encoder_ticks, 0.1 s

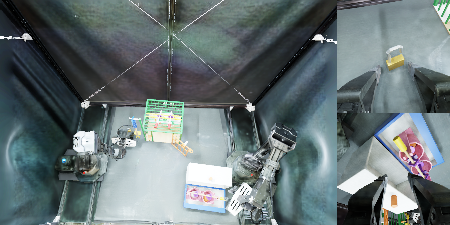R joints 59 -23 30 -13 84 -76, -168 -305 198, 14 17 -97, -74 67 1, 30. L joints 11 16 65 102 57 -169, 221 265 11, 86 -12 -49, -14 -99 -1, 44. Camera -216 10 1234, 44 -1 -90, 1 -100 2
2717,1789,2391,1897,3001,1178,30,2168,2225,2782,3209,2699,126,44

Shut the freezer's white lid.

2656,1789,2357,1951,3032,1226,30,2168,2225,2782,3209,2699,126,44
